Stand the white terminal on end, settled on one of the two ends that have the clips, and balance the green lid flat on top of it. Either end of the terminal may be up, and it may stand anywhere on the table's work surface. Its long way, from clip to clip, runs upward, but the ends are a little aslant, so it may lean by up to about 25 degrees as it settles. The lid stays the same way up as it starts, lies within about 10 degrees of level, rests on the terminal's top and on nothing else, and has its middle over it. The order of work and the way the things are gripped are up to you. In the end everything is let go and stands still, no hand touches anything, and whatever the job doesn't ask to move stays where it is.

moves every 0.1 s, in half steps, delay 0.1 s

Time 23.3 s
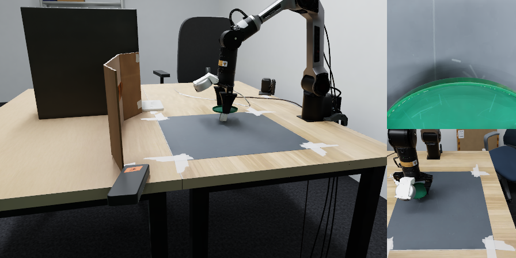C518 R525564496493600500490499600086

R492510500
R494508498
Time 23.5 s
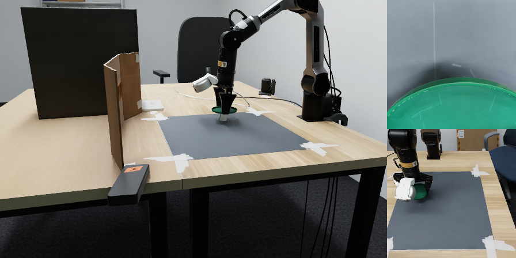C518 R524565496492600500490499600086

R496506499
R496506499
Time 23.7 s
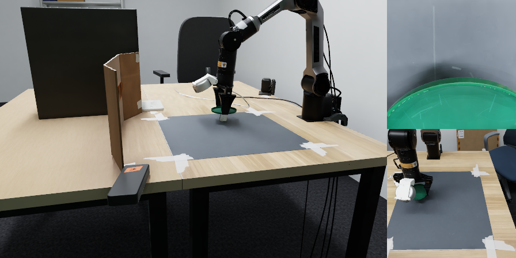C518 R524565496492600500490499600086

R496506499
R496506499
R496504499
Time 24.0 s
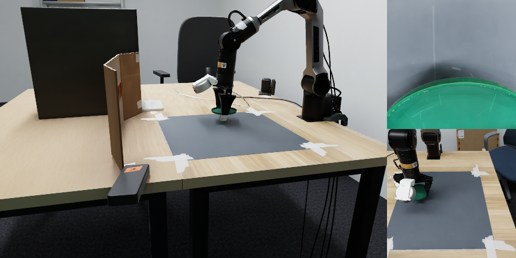C518 R525566496493600500490499600086

R496500499
hold
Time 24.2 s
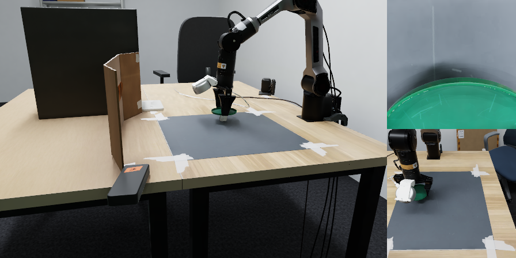C518 R524566496493600500490499600086

hold
hold
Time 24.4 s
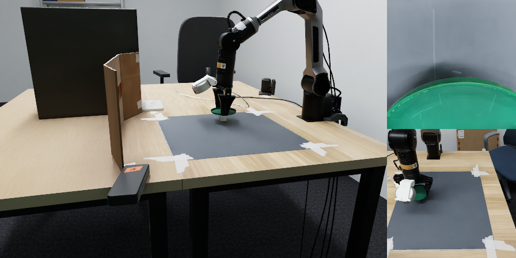C518 R524566496493600500490499600086

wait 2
R500502500
R498504499
R498506499
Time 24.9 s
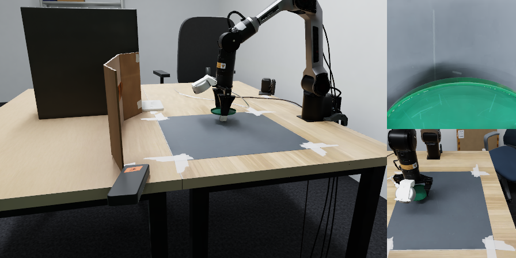C518 R524566496493600500490499600086

R498506499
hold
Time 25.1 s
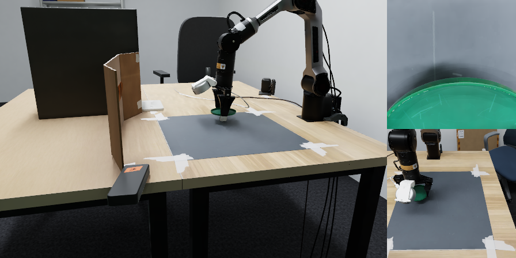C518 R524566496493600500490499600086

hold
R502502501500500500515
